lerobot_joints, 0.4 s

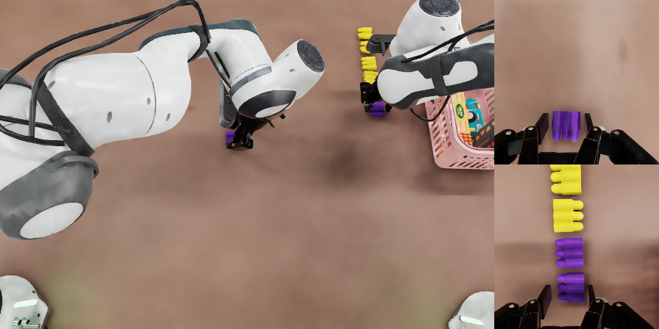R joints 17 26 3 -124 -2 150 20, 528 -329 26, 0 0 -100, 3 -100 0, 51. L joints -57 53 2 -75 13 105 -152, 430 52 25, -2 44 -90, 100 4 0, 53. Camera -2 0 892, 38 1 -93, 3 -100 0
{"right_j1.pos": 16.8, "right_j2.pos": 26.2, "right_j3.pos": 2.7, "right_j4.pos": -123.7, "right_j5.pos": -1.8, "right_j6.pos": 149.8, "right_j7.pos": 20.4, "right_grip.pos": 56, "left_j1.pos": -56.7, "left_j2.pos": 52.6, "left_j3.pos": 2.5, "left_j4.pos": -74.8, "left_j5.pos": 12.9, "left_j6.pos": 104.8, "left_j7.pos": -152.5, "left_grip.pos": 58}

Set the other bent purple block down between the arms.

{"right_j1.pos": 16.7, "right_j2.pos": 24.7, "right_j3.pos": 3.0, "right_j4.pos": -123.7, "right_j5.pos": -1.8, "right_j6.pos": 148.2, "right_j7.pos": 20.1, "right_grip.pos": 56, "left_j1.pos": -56.9, "left_j2.pos": 52.2, "left_j3.pos": 2.3, "left_j4.pos": -72.3, "left_j5.pos": 12.8, "left_j6.pos": 102.0, "left_j7.pos": -152.2, "left_grip.pos": 58}
